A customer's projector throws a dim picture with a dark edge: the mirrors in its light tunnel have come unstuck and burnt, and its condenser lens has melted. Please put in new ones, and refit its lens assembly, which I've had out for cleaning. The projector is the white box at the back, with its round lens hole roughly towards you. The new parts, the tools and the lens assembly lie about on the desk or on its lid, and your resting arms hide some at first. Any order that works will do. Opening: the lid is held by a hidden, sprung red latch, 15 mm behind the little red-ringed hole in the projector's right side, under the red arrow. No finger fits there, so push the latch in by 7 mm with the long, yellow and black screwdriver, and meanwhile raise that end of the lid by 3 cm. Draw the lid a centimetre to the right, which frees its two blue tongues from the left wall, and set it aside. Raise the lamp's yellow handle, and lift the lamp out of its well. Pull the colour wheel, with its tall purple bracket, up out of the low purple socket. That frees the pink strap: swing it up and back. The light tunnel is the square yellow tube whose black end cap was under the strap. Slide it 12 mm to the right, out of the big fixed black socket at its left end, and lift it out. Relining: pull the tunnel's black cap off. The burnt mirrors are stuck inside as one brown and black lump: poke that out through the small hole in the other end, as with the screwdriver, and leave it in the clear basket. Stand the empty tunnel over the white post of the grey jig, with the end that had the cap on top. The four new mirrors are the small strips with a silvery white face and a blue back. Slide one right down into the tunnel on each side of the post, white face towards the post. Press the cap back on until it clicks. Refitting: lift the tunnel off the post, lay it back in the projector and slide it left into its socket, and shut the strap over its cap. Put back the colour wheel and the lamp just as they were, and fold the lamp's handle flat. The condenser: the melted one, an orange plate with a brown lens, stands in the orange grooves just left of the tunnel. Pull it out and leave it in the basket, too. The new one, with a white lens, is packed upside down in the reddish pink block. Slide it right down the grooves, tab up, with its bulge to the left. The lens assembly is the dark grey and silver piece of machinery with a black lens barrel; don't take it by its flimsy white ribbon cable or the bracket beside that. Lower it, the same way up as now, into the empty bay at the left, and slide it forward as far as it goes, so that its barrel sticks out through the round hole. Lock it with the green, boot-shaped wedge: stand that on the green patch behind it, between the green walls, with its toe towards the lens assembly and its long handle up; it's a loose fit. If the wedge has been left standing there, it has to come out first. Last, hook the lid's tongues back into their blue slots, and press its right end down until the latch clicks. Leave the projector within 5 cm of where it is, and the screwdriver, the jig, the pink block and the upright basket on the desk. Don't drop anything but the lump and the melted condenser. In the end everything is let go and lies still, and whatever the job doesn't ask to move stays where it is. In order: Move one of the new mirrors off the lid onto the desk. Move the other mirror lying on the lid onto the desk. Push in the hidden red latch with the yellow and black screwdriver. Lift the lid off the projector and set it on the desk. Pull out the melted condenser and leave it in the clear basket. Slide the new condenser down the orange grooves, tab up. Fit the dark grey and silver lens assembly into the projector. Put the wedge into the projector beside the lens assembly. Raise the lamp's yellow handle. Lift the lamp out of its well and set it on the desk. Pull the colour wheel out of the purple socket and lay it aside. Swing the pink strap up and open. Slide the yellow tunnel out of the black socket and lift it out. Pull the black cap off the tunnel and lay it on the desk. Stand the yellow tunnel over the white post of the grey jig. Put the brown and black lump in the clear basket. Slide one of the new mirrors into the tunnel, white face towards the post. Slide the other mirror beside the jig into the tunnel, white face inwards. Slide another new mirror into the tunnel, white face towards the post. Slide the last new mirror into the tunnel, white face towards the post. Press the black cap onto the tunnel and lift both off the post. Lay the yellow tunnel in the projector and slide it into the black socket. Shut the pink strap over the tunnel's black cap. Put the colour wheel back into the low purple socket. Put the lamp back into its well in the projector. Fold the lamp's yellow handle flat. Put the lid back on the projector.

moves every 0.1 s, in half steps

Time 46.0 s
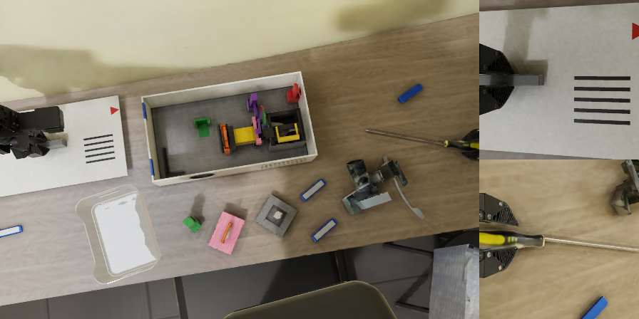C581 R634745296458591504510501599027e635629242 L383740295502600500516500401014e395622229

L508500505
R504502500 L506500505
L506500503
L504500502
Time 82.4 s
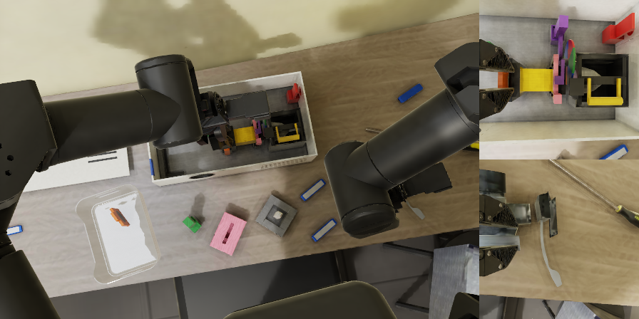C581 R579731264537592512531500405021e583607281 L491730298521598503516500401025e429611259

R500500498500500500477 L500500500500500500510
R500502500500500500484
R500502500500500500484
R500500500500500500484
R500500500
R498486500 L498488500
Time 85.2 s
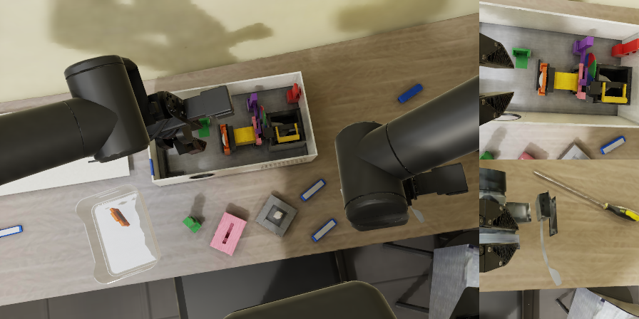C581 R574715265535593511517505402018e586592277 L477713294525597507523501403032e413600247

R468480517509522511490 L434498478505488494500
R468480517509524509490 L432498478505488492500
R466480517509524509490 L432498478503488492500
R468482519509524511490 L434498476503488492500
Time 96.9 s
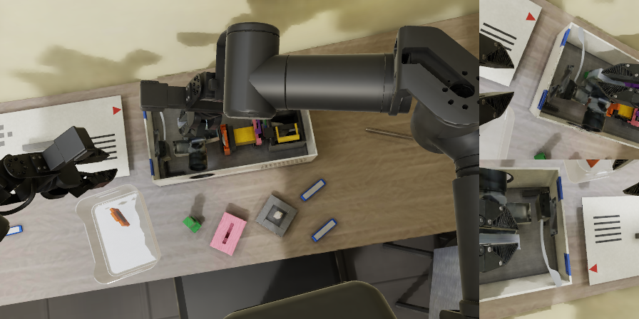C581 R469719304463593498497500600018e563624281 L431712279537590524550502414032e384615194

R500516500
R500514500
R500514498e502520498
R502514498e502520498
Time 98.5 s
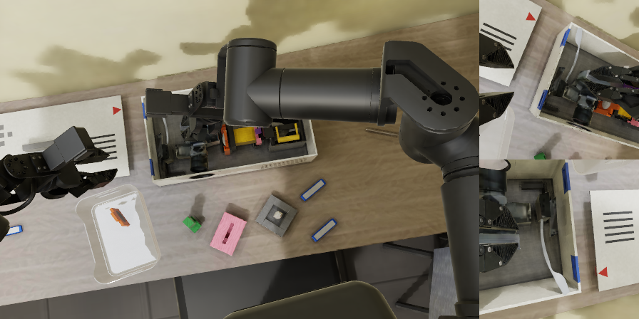C581 R469730304463593499497500600018e561632280 L431712279537590524550502414032e384615194

R502506498e504514496
R500500500
hold
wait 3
R500500496
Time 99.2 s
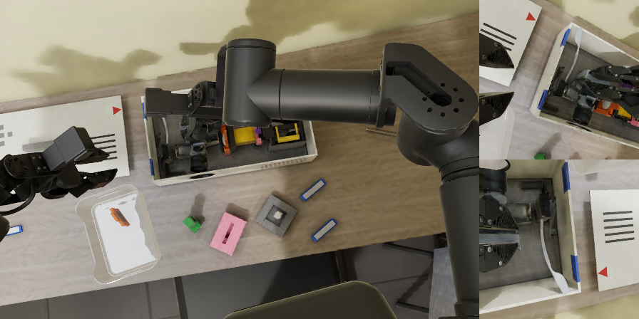C581 R469730304463593499497500600018e562633280 L431712279537590524550502414032e384615194

R503500492
R503502488
R503502484
R503502486
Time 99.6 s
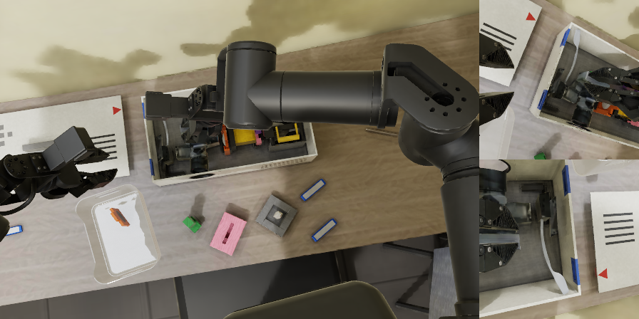C581 R469730303463593499497500600018e562633280 L431712279537590524550502414032e384615194

R503502484
R503502484
R503502484
R503502484
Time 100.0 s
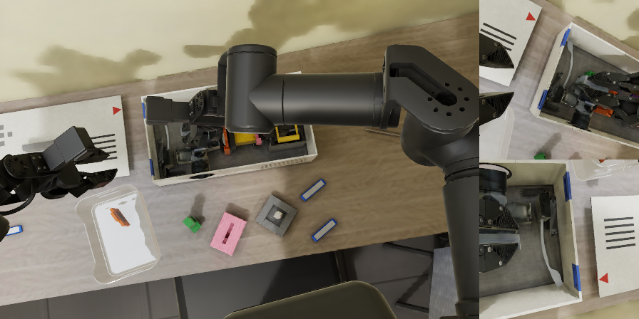C581 R469730301463593499497500600018e563633280 L431712279537590524550502414032e384615194

R503500484
R503500486
R503500486e510514497
R503500486e510514497
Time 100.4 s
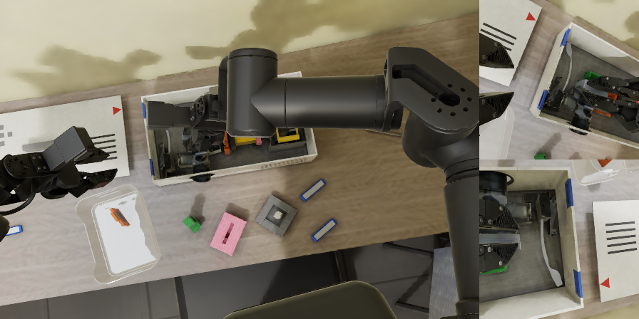C581 R470730298463593499497500600018e564635280 L431712279537590524550502414032e384615194

R501500486
R501500492
R501500492
R501502492
R501502492
R501502492
R501502492
R501500492
R501500494
R499502494
R499502494
R499500494498500500514 L517504486498496504500
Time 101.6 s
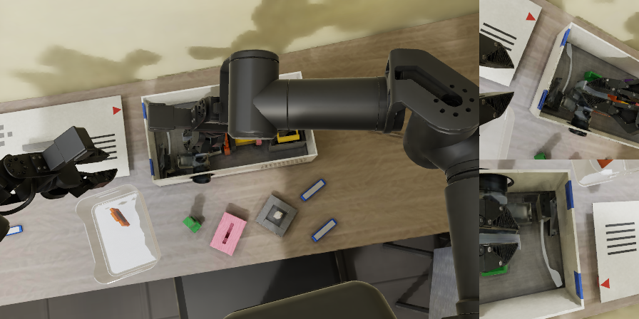C581 R470730298463593499497499600018e565635279 L432712279536590524551503414032e384614194

R499500494498500500514 L535508471495492506500
R502494496498500500512 L554508459493492505500
R510488501500500500505 L556510455491490507500
R514482505 L559510453491492507500
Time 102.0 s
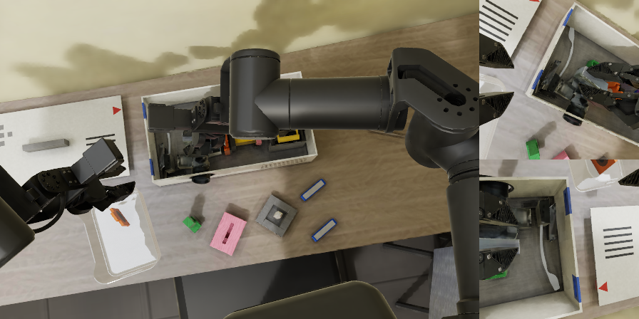C581 R470728296462593498497501600030e566635280 L440714273531592523557501418032e384613197

R514470505 L557510453493492507500
R516460505 L557512451491490507500
R515454509 L557512451491492507500
R527458511 L555512453491492507500
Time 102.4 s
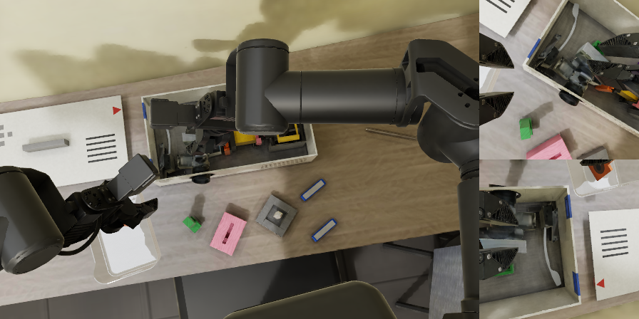C581 R473720296462593497496501600030e570631281 L452716262523595520565501424032e386609208

R537460507 L557514453491490505500
R541466508 L552512457493492505500
R525476508 L535508469496496504500
R528488507 L528506474496496502500
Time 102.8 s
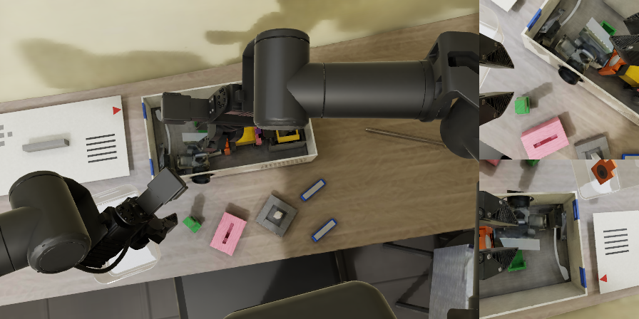C581 R479714296462593498497501600030e576627281 L461718255519597518569500428032e389608217

R534494503 L528506478496496504500
R536496505 L528506476496496504500
R528496505 L524506482
R524498504 L518506484496498502500
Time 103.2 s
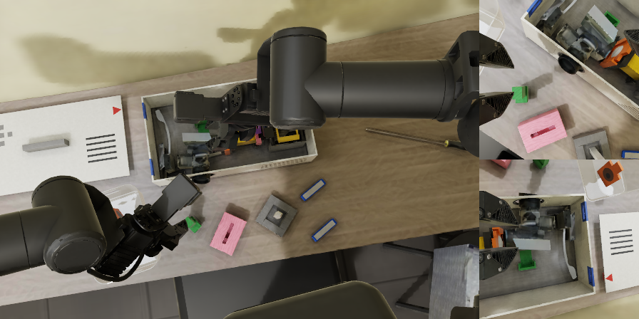C581 R484713297462592498497501600030e581626281 L465719252516597517571500430032e392609223

R520500504 L513504485
R518500504 L513502489498498502500
R518500504 L513502489
R518500504 L513502489498498500500
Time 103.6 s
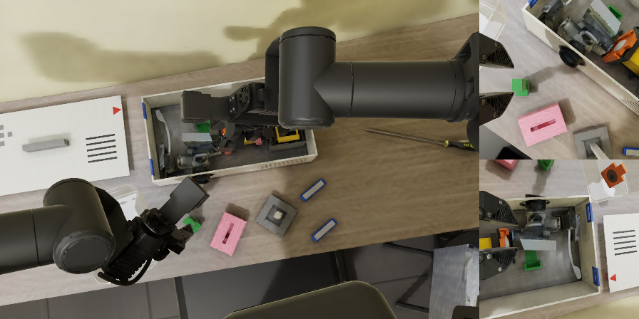C581 R487712296462593498497501600030e584626280 L468719250515598516572500431032e393609226

R518500504 L513502489
R512500505 L509502493
R506502505 L504502496
R504502504
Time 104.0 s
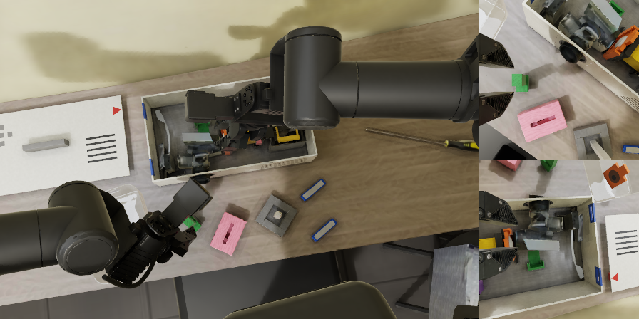C581 R489712297462593498497501600030e586625280 L469720249515598515573500431032e394609227

R504502504
R504502504
R504502504
R504502504
R504502502
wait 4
R524504498509498495491 L500510502
R549508494517498491491 L502520502
R565510490519496490493 L502528500
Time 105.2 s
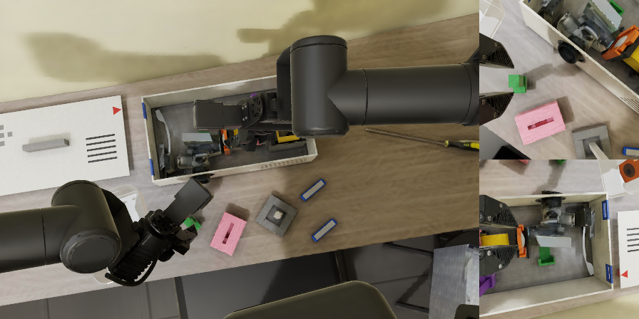C581 R495713297466594506496492600023e589625279 L469722250515598516573500431032e395611228

R572510486521496488500 L502532500498498502500
R572510486521496488500 L502532500
R570510484521496488500 L502528500
R574514485521496486500 L502526500
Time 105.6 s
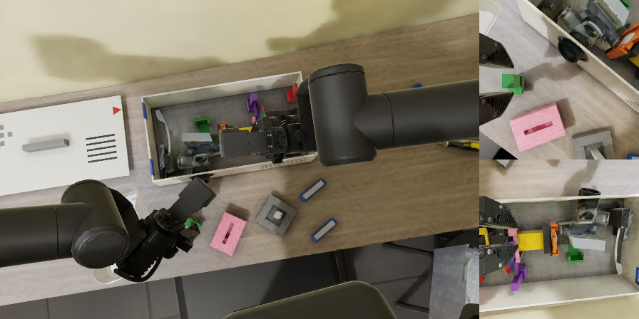C581 R510715296474594521492476597021e597625277 L470728250514598515573500432032e396614232

R572514482519496488500 L502524500
R572512482519496488500e529488489 L502520498
R574514483521496488500e525484490 L502514498
R571510488521496488500 L502512498
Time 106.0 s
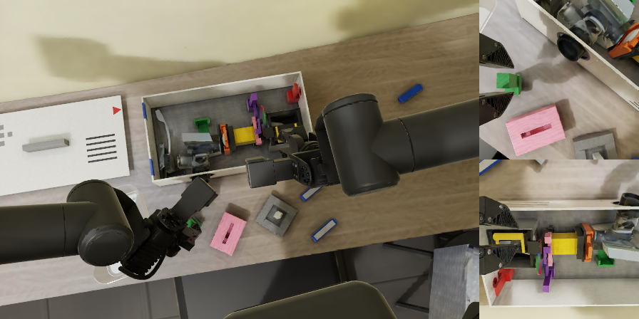C581 R524717293481591536487461591021e603624274 L470731251514598515573500432032e397616233

R543508490511498491500 L500508500500500498468
R513504493 L500504498500500498468
L498500498500500500478
L498500498500500500482
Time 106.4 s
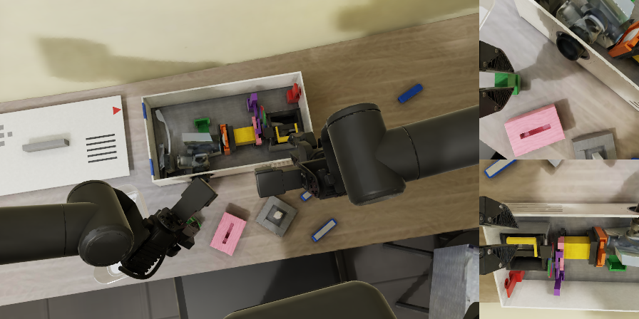C581 R528717292483591538485459590021e604624274 L470732251514598515573500432019e397616233

L498500498500500500482
L500500498500500500482
L500476498
L500450498
L499432516500504500490
Re496478504 L497430530502508500490
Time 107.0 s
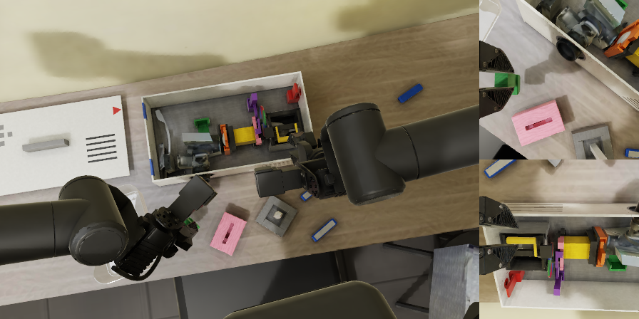C581 R528718292483591538486460590021e604624274 L470723251514598514572499431019e396610231

Re495474506 L499428538504510500490
R502498504 L498454522502506500490
L497458530502508500490
L497452536500512500490
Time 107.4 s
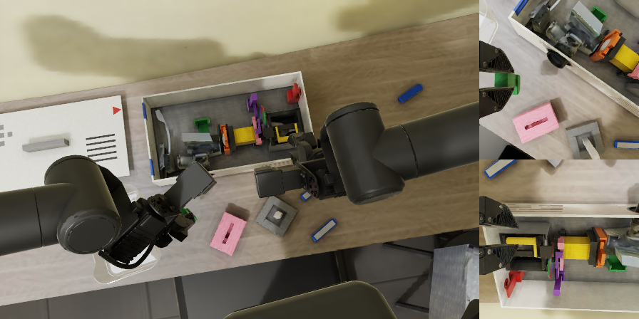C581 R528717292484591538485459590021e603621274 L470713256515598513567499426019e397603230

L497440556504514500490
Re498484502 L499460536502510500490
Re498482502 L498466540502512500490
R502500502 L496460548500516500490
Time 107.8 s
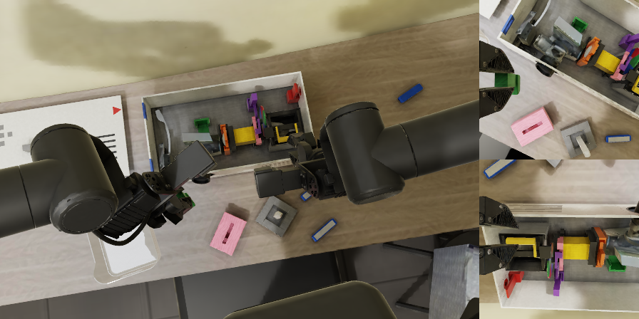C581 R528718292484591538486459590021e602619275 L470704264517598511560499420019e399596231

R502500502 L494450566504518500490
L496468542502510500490
L496478546502512502490
L495482558500520502490
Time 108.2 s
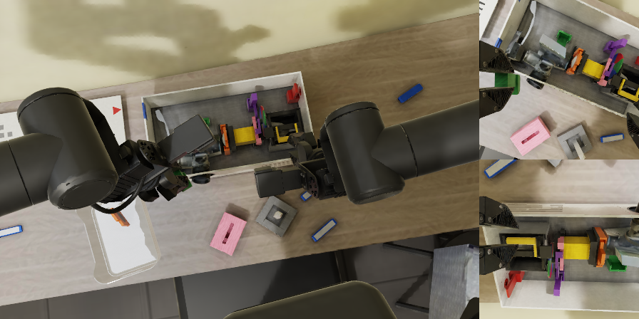C581 R528718292484591538485459590021e602619275 L469699272518598510553499415020e402592233

L495476574502522500490
L496486544500512500490
Re498488502 L496500544500512500490
Re498486502 L495512556500520500490
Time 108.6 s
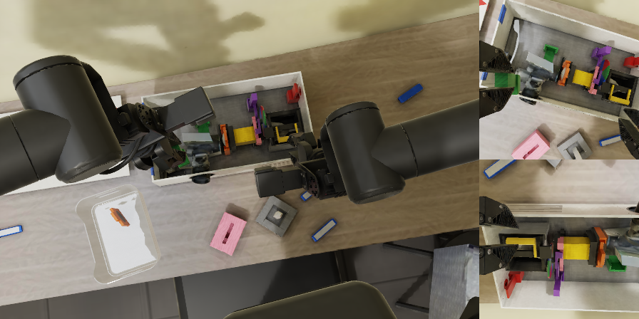C581 R528718292483591538486459590021e602618275 L469696286520598508539500408020e406591237

L494514570502522500490
L494512540500514502490
L495522538498512502490
L498532546498516500490
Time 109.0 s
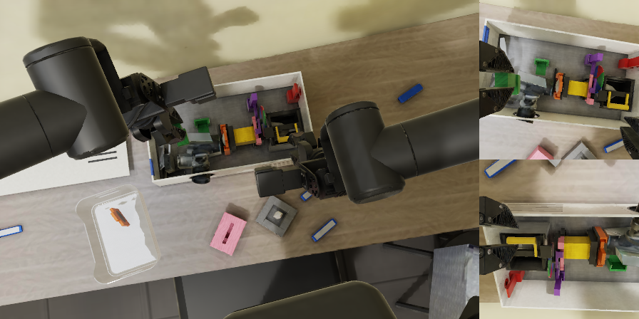C581 R528718292484591538485459590021e602617275 L468699297520598506527500404020e409593241

L494534548500514500490
L493530535498512500490
L494528524498508502490
L495528516500504502490
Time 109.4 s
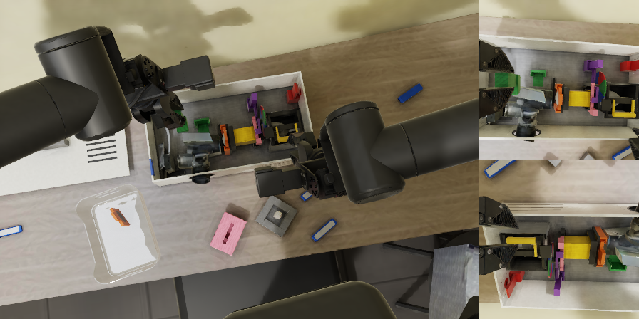C581 R528718292484591538485459590021e602617275 L468705304520598504520500402020e413596246

L499524508500504500490
L497520506
L497516506498502500490
L497514506
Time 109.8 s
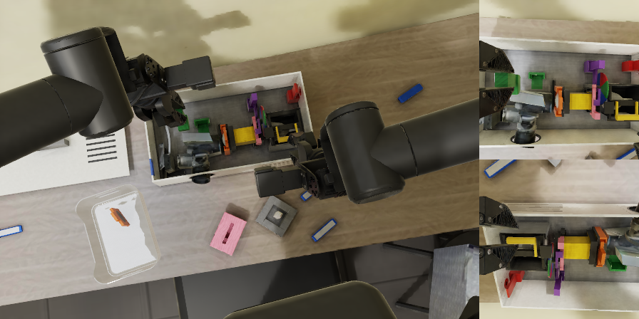C581 R528718292484591538485459590021e602617275 L468708305521598504518500402020e414599247

L497514506500504502490
L498514504
L498512504
L496508502
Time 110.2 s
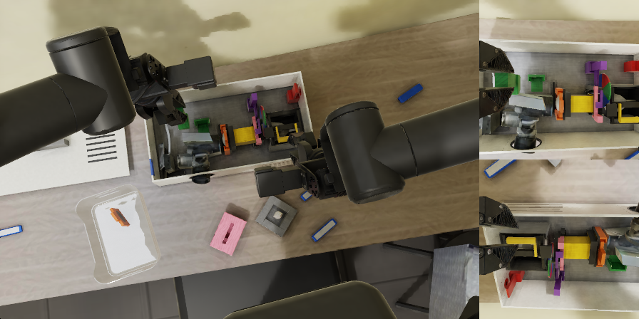C581 R528718292484591538485459590021e602617275 L468710307520598504516500401020e415600248

L498504500
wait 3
L502502500
L506504501
L512504501
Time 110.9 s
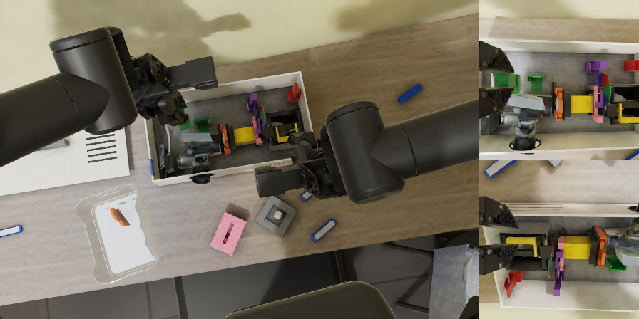C581 R528718292484591538485459590021e602617275 L468711307520598503516500401020e415600249

L514504501
L514506501
L512506501
L512506501
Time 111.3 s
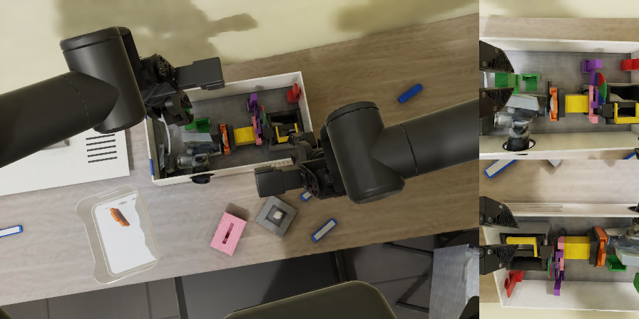C581 R528718292484591538485459590021e602617275 L471712307520598503516500401020e417601250

L514504501498500498490
L514504501
L514506501
L514506501
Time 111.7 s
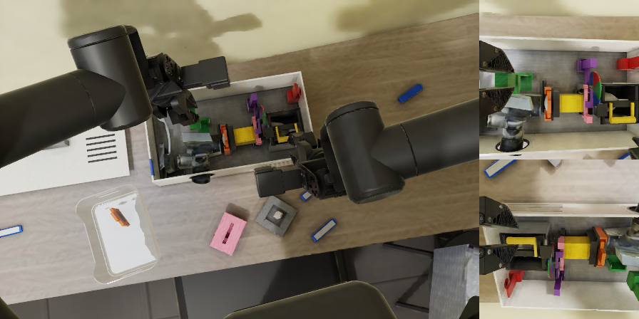C581 R528718292484591538485459590021e602617275 L474714307521598503516499401020e419602252

L514506501
L514506503
L512506501
L506510501
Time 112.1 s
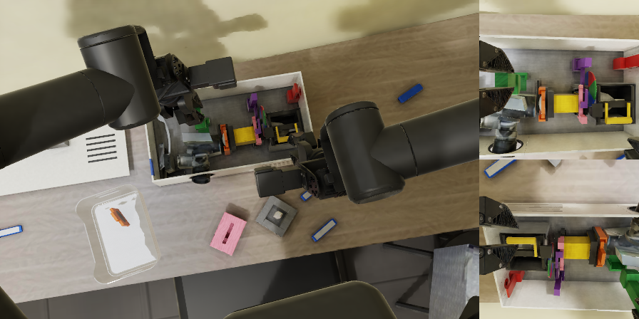C581 R528718292484591538485459590021e602617275 L476715308521598503516499401020e421603253

L502512500
L500514498
L500514498
L498516498
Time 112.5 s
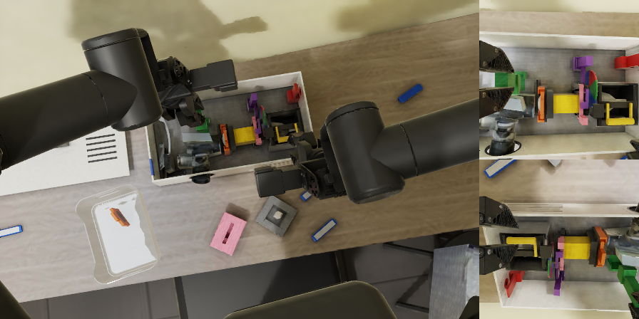C581 R528718292484591538485459590021e602617275 L477717307521598502516499401020e421605254

L498516500
L498516500
L498516500
L498516498
